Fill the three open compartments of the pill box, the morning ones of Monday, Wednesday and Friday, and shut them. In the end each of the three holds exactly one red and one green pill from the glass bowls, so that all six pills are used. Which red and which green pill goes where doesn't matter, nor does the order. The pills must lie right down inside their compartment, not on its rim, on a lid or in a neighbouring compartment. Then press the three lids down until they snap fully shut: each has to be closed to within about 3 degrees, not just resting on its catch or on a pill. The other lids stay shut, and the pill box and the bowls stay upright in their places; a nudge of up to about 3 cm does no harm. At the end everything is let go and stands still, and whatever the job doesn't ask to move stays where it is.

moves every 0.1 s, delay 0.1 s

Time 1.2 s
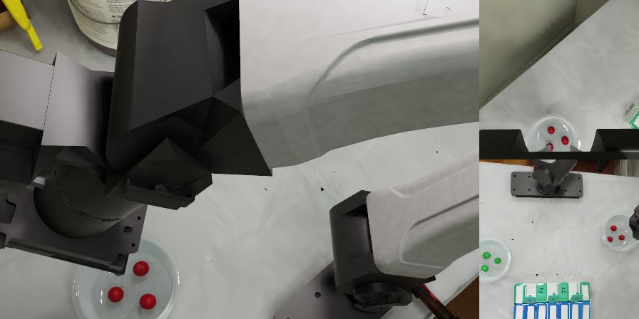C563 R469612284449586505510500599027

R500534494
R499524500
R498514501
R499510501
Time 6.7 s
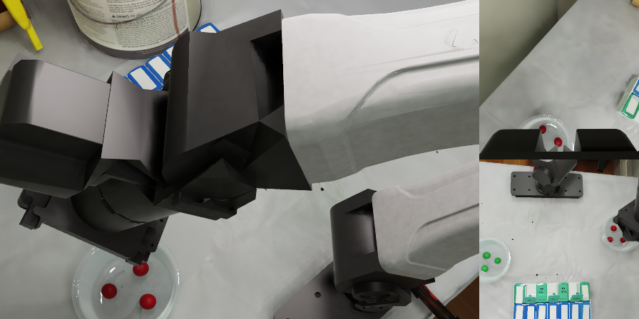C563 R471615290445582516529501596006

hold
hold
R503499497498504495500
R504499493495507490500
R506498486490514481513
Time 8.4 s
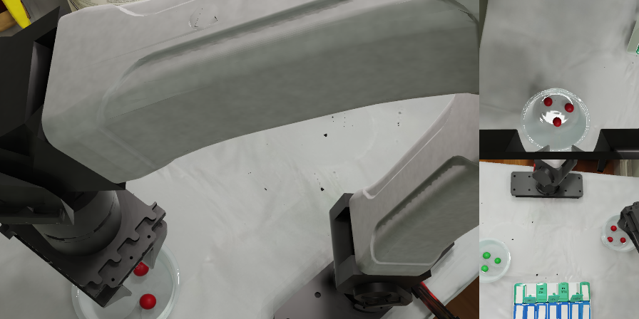C563 R476620281488599508559500581027

R499505497
R499503498
hold
hold
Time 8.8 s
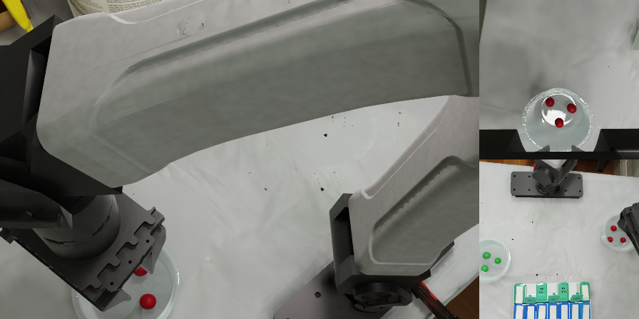C563 R476621280489599506559502580027

hold
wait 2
R501511499498500497500
R501522497496500494500
R501531497496500494500
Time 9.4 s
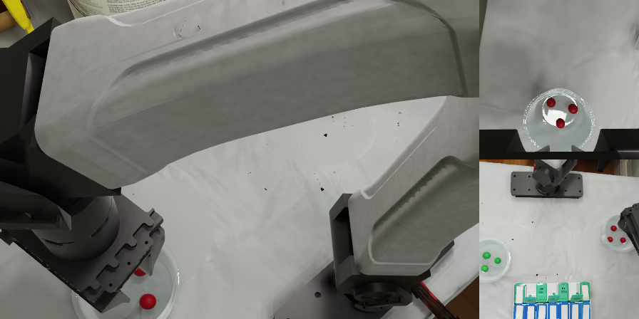C563 R476623280490599505559501580027

R499533498497500497500
R496525498
R493517499499499503500
R491510500499499504500
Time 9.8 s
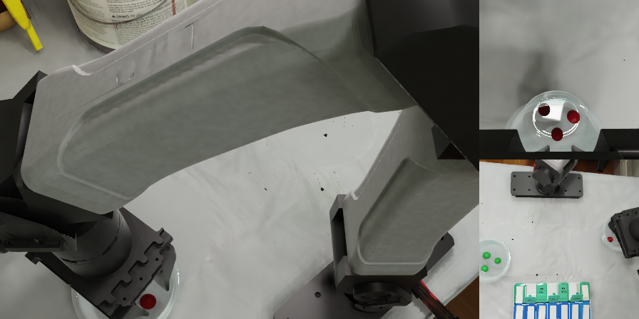C563 R479633279498600503560499580027

R491507500500499504500
R494504500
R496502501
R498500501
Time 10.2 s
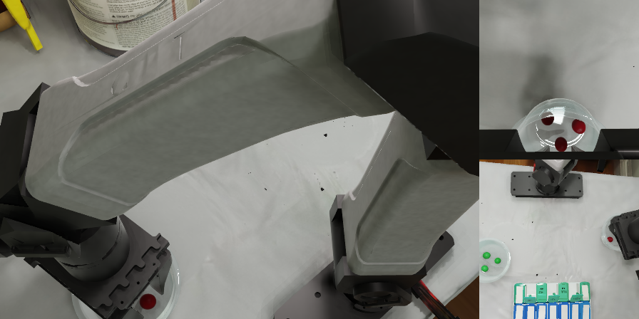C563 R477635279495600502560501580027

hold
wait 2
R501503500500498498500
R503507500500497495500
R502507500500497495500
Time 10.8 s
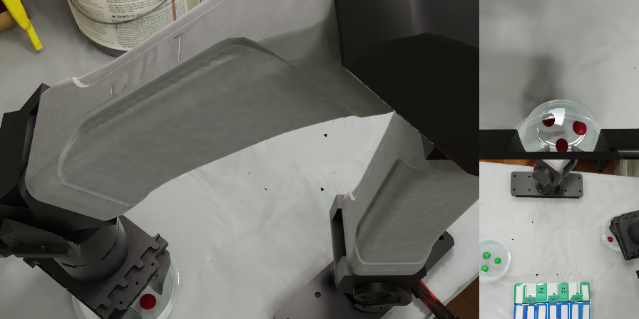C563 R477636279496600502560501580027

R501505500500498498500
R497500500
R497501500
R497501500500499501481
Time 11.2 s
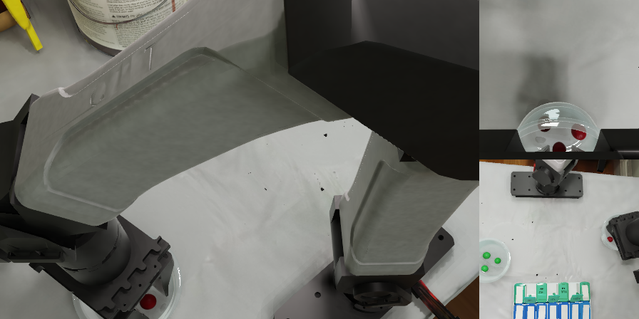C563 R478638279499600502559499581027

R497501500500499501481
R497501500500499501492
R498500500
R498500500
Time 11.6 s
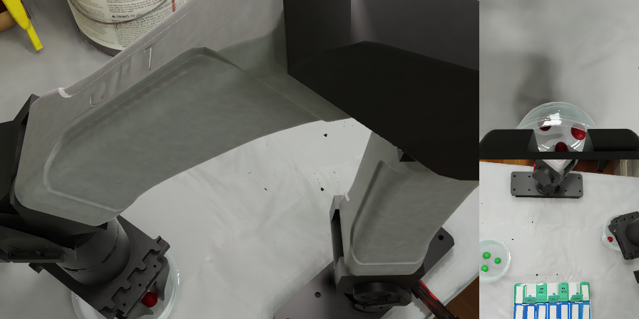C563 R478638279499600502558499581013

R498500500
R497487501500500501504
R496474501
R496454513504501505500
R496437524508503510500
R502448550517507519500
R508467571526511525500
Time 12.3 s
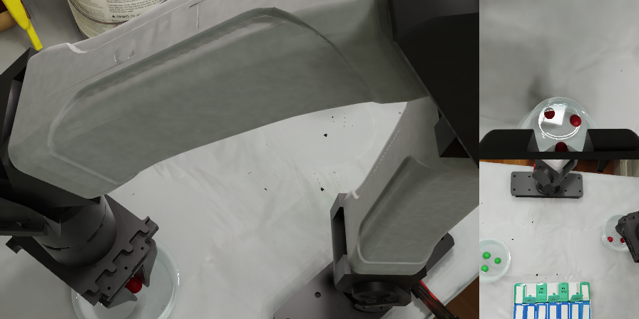C563 R474624284487599506561503579013

R515488585532513526500
R513497590535513527500
R502497587534512529500
R492493584534510530500
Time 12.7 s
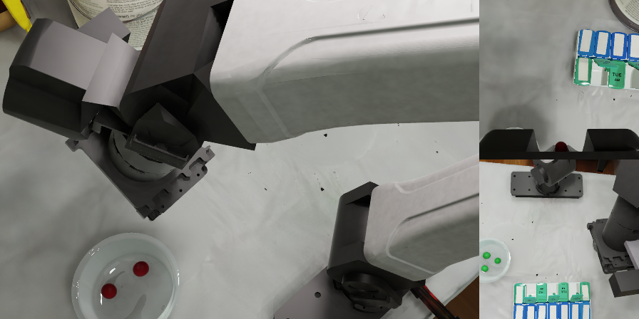C563 R481624305468589533572500570013

R482496567527506524500
R476500552520502517500
R475499536514500512500
R478499524509499509500
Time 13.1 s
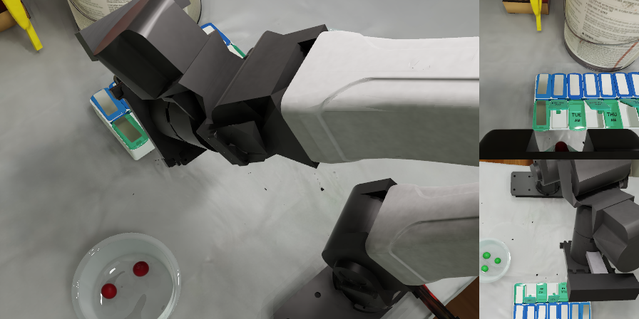C563 R480628323457572554577499563013

R484497516506499507500
R488497510504499505500
R493497506503499503500
R497498503
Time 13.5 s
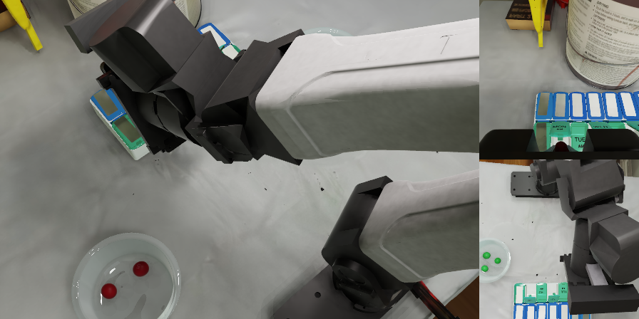C563 R475629328453567557577500564013

hold
hold
R502501500
R502501500
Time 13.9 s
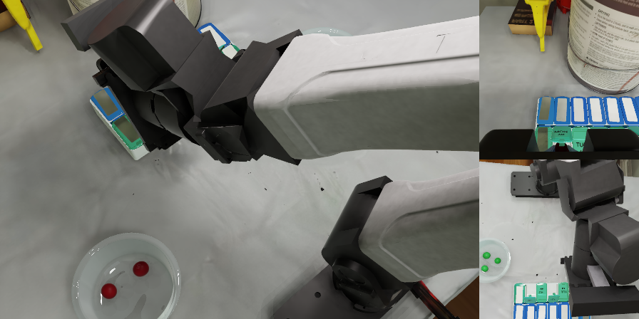C563 R474629329451565558577500564013

hold
hold
hold
hold
R501499500500500500514
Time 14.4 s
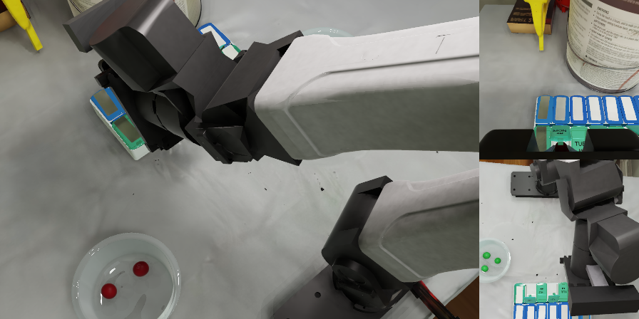C563 R475629329452566558577499564013

R501499500500500500514
R500499499500500500510
R500499499
hold
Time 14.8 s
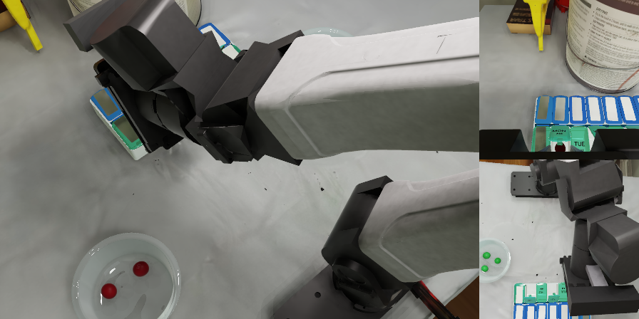C563 R475629329452565558577499564024

hold
hold
hold
R505491493
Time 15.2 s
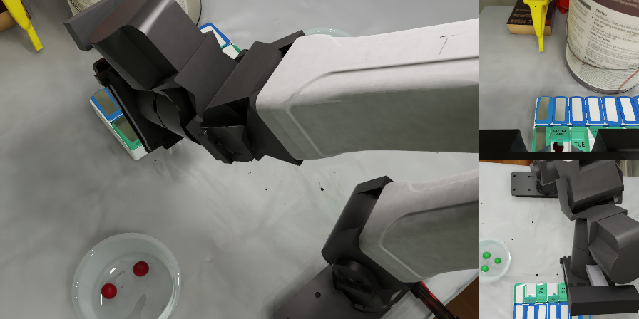C563 R475628329452565558577500564025

R510481488
R508473468499489499500
R505471451499479498500
R499479437498468496500
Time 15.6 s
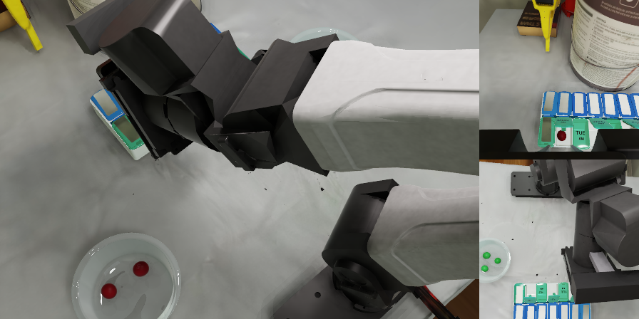C563 R476622323447564556573500569025

R497489430497461493500
R497497427497457490500
R496497426498455490500
R494496432499458493500
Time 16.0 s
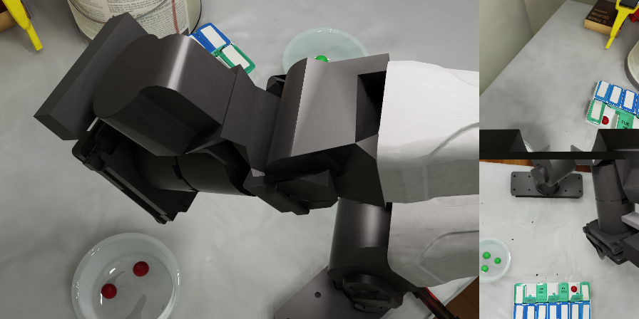C563 R474618301432567529539500592025

R492496439499461496500
R491507459499473498500
R490517475500483498500
R489516489500492501500
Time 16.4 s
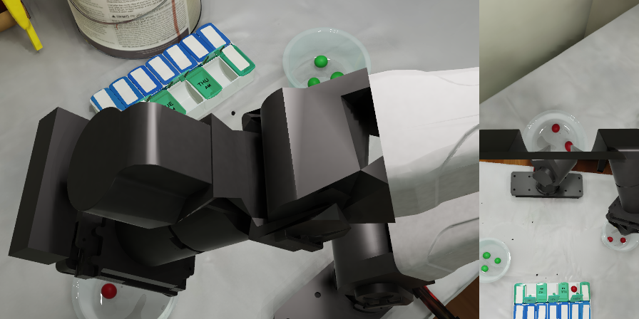C563 R473620283430571501502500600025

R490514495500496502500
R491505497500498503500
R490498497500498504500
R491497498500499503500
